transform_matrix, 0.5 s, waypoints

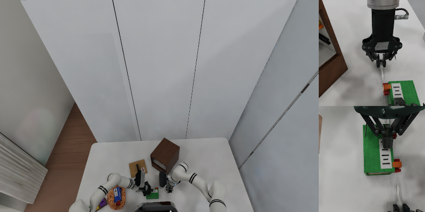R 323 -70 27, 0 24 -97, 100 0 0, 9. L 304 43 61, 0 -63 -78, -100 0 0, 0. Camera -48 -35 1271, 69 -1 -72, -4 -100 -3
right matrix: -0.004 1.000 0.000 0.323 0.971 0.004 0.237 -0.070 0.237 0.001 -0.971 0.027; gripper: 0.009
left matrix: -0.001 -1.000 -0.002 0.304 -0.776 0.002 -0.631 0.043 0.631 0.001 -0.776 0.061; gripper: 0.000

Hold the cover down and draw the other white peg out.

right matrix: 0.001 1.000 0.006 0.322 0.971 -0.003 0.239 -0.068 0.239 0.005 -0.971 0.014; gripper: 0.024
left matrix: -0.005 -1.000 -0.005 0.296 -0.821 0.007 -0.572 0.036 0.572 0.002 -0.821 0.083
